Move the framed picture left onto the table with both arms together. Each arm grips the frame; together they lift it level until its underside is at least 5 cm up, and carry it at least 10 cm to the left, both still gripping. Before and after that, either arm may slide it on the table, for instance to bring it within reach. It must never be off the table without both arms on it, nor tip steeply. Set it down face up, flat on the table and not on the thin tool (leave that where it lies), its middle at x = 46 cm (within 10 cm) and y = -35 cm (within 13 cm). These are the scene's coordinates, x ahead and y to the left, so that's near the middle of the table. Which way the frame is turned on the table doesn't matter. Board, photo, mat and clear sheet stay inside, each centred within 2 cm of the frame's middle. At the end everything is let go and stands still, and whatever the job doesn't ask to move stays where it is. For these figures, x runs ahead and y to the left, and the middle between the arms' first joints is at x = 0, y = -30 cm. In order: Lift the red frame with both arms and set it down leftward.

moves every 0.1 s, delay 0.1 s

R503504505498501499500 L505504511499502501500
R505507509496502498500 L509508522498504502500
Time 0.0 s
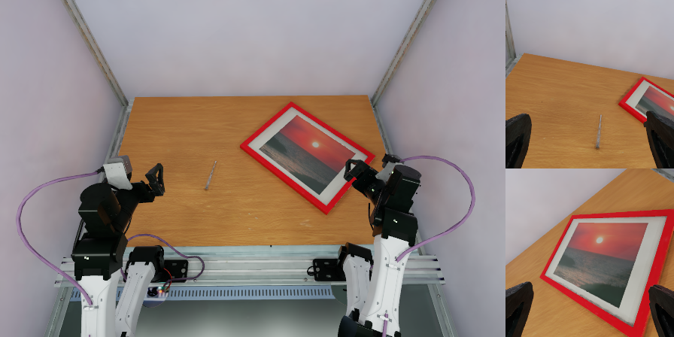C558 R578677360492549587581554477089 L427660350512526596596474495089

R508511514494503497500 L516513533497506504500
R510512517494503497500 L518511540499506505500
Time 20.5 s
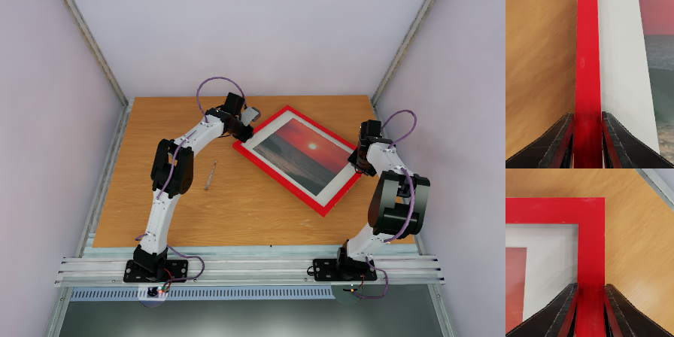C558 R603720386532591527572495431021 L496723427544582538572493431021

R499455524516499497490 L498434515516499496490
R500455524516499497490 L498434515516499496490
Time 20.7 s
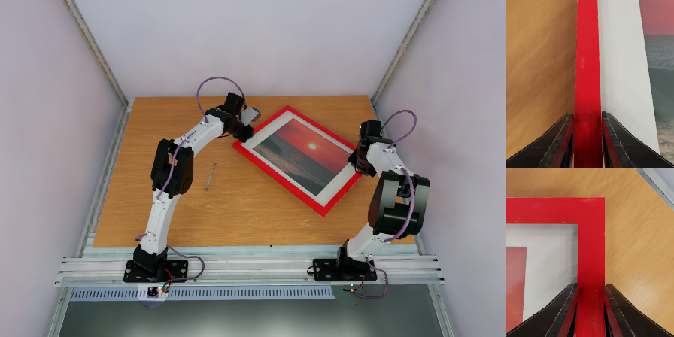C558 R603720386532591527572495431021 L496723426544582538572493431021

R500455524516499497490 L498434516516499496490
R500455524516499497490 L498434516516499496490
R500455524516499497490 L498434516516499496490
R500455524516499497490 L498434515516499496490
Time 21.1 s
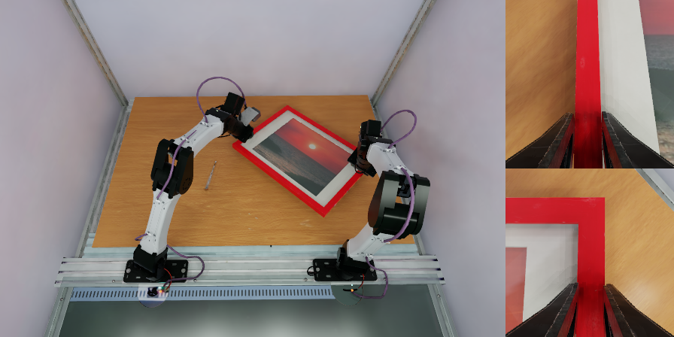C558 R603720386532591527572495431021 L496723426544582538572493431021

R499457524516499497490 L498434516516499496490
R499464523515499498490 L497439514515499496490
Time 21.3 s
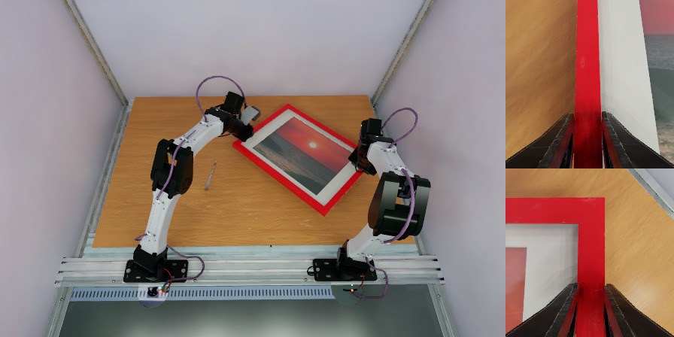C558 R603717387533590529572496431021 L496720427544580539572494431021

R499476518512499499490 L497450511512499497490
R499489514508500500490 L497461507509499498490
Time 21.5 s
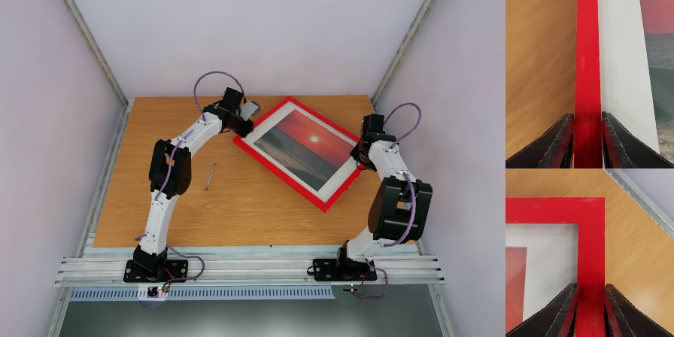C558 R603712389535588533572497431021 L497716429546578543572496431021

R499493513507500501490 L497466505507499499490
R499493513507500501490 L497466506508499499490
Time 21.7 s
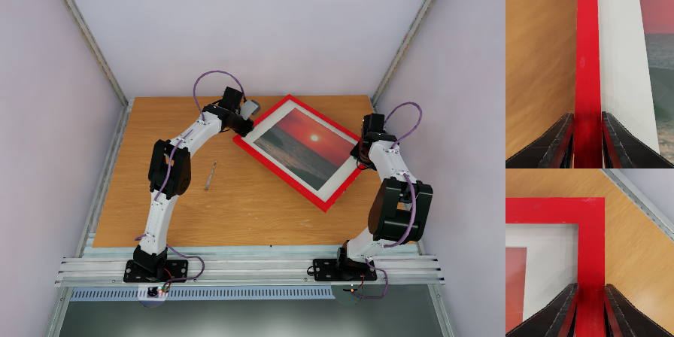C558 R603711389535587534572498431021 L497715429546577544572496431021

R498493513507500501490 L497466506508499499490
R499493513507500501490 L497467506507499499490
R499493513507500501490 L497466506507499499490
R499493513507500501490 L497466506507499499490
R498493513507500501490 L497467506508499499490
R499493513507499501490 L497467505507499499490
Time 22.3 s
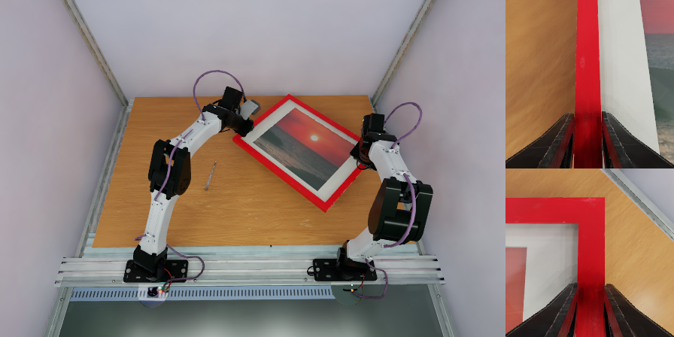C558 R603711389535587534572498431021 L497714429546578544572496431021

R499493513507499501490 L497467506507499499490
R485493515506500501490 L485468511507500499490
R472492516506501501490 L473469516507501499490
R459491518506502501490 L461470521506502499490
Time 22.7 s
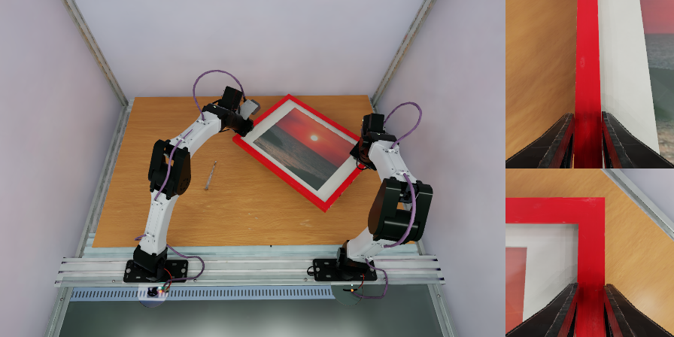C558 R602711389535587534572498431021 L495714430546577544572497431021

R452492517505503501490 L455471523506503499490
R455496515503504502490 L457475521505503500490
